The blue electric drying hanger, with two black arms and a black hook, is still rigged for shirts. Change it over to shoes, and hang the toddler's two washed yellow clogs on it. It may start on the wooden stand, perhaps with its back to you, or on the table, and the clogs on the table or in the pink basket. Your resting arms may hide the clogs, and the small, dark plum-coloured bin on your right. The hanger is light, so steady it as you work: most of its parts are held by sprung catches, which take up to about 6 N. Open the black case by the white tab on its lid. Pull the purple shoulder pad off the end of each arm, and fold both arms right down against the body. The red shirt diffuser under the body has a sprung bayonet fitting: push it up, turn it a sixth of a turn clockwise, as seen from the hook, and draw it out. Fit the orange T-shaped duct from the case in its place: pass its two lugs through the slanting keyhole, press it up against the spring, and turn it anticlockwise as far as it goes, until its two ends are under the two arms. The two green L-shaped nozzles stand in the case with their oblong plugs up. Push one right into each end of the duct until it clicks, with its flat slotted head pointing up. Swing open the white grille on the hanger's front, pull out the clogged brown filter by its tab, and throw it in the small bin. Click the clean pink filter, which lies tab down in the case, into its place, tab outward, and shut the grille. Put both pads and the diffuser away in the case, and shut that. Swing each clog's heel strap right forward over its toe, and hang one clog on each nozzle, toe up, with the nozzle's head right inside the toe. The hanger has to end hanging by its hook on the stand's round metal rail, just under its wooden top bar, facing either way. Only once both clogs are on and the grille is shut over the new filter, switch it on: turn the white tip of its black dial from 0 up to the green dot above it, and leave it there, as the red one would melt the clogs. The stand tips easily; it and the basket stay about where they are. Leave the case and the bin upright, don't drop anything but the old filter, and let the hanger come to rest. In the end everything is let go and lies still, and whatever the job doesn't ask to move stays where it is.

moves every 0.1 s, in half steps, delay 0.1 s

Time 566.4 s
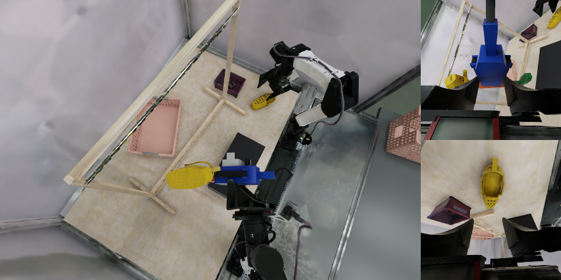C572 R562728388488599496547502412075 L513648271493503600545589501062

R506498490 L532416489529516523490
R506498490 L530416490529516523490
R506498490 L530416490529516523490
R504498491 L530416488529516523490
R504498491 L530416490529516523490
R504498493 L532416489529516523490
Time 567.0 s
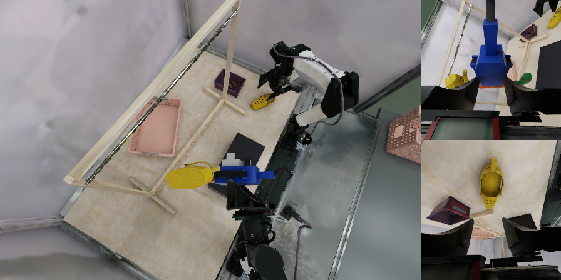C572 R562728388488599496547502412075 L513648271493503600545589501062

R503498495 L530416490529516523490
R503498495 L530416490529516523490
R503498495 L530416490529516523490
R503498495 L530416490529516523490
R503498495 L532414489529516523490
R503498495 L532416489529516523490
R503498495 L532414487529516523490
L530414488529514523490
